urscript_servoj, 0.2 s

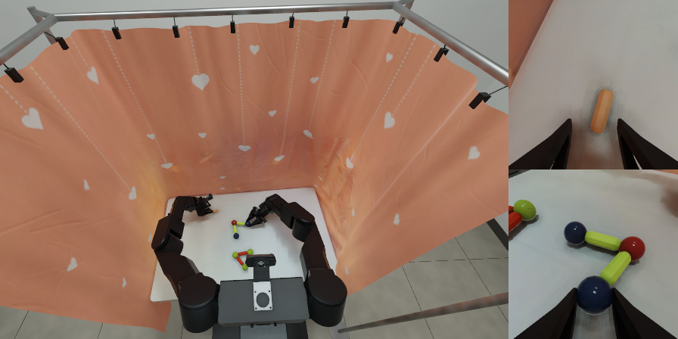R joints -62 3 82 -31 15 67 -56, 461 44 31, -40 78 -48, 88 47 4, 33. L joints 57 -34 -54 37 28 -67 -19, 560 282 41, 23 -55 -80, -92 -38 -1, 45. Camera -117 26 1252, 63 -2 -78, -3 -100 -1
servoj([-1.0773, 0.0543, 1.4373, -0.5484, 0.2542, 1.1655, -0.9721]) # right
rq_move(171) # right
servoj([0.9887, -0.5885, -0.9378, 0.6390, 0.4900, -1.1639, -0.3251]) # left
rq_move(140) # left

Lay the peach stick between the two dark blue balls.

rq_move(197) # right
servoj([0.9743, -0.5781, -0.9419, 0.6448, 0.4776, -1.1502, -0.3131]) # left
rq_move(139) # left
